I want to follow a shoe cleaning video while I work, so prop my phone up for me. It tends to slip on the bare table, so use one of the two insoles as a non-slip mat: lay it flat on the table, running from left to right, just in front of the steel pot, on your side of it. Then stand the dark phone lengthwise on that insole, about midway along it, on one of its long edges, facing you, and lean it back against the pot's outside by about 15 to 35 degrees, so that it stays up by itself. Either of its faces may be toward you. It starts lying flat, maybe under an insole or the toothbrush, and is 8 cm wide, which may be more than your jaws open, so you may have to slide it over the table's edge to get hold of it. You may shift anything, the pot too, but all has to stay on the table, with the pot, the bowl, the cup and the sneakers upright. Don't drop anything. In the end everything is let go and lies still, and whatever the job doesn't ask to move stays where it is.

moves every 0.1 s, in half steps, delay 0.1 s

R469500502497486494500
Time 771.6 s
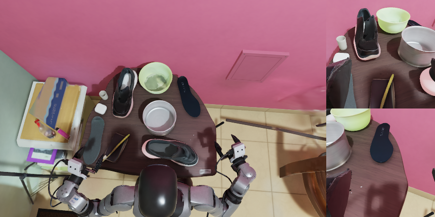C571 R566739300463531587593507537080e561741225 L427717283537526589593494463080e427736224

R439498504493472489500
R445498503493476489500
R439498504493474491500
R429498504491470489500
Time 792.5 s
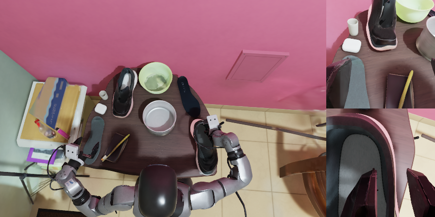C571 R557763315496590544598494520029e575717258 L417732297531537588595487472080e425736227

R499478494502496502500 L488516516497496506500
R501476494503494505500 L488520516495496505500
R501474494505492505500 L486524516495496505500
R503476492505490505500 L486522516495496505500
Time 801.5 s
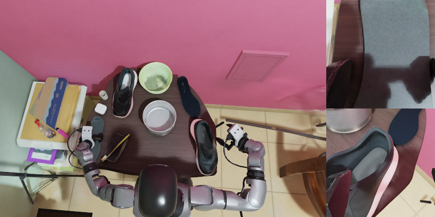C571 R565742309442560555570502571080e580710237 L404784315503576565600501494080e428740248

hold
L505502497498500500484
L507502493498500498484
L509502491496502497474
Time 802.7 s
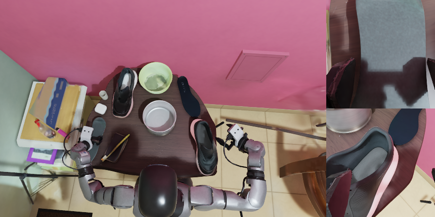C571 R565742309442560555570502571080e580710237 L409774311515578560597500475072e424736243

L540496491502524498490
L538498491500524498490
L538498491500524498490
L538498491500526498490
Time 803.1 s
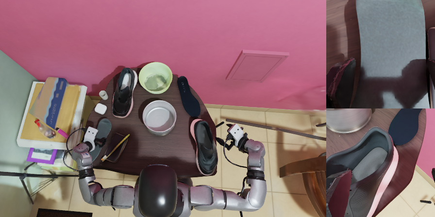C571 R565742309442560555570502571080e580710237 L415773309524578558592500462071e423735241

L538498491502524498490
L538498489502524498490
L538498489502524498490
L538498489501526496490
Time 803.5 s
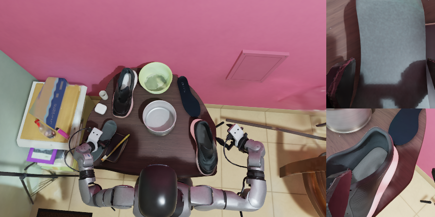C571 R565742309442560555570502571080e580710237 L421773308531578554586501450071e423735240

L536498489500524498490
L536500487500524498490
L538500487500524498490
L536498487500526498490
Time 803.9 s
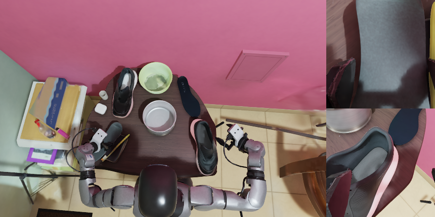C571 R565742309442560555570502571080e580710237 L427773306539578549578500438071e423734239

L534498489500524498490
L534500487500524498490
L536500487500524498490
L536500487500526498490
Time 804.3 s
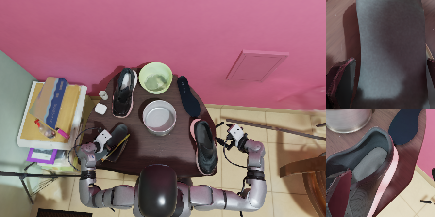C571 R565742309442560555570502571080e580710237 L433773305546577544569500427071e422734239

L534500487500524498490
L534500487500524500490
L534498487500524500490
L536498487500524500490
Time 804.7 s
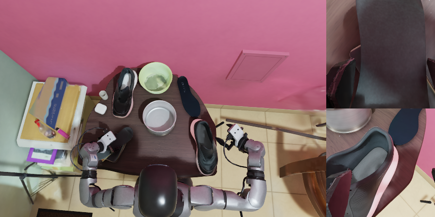C571 R565742309442560555570502571080e580710237 L439773303552577536558499418071e422734239

L534498489500524498490
L534498489500524498490
L534500489500524498490
L536500487500524498490
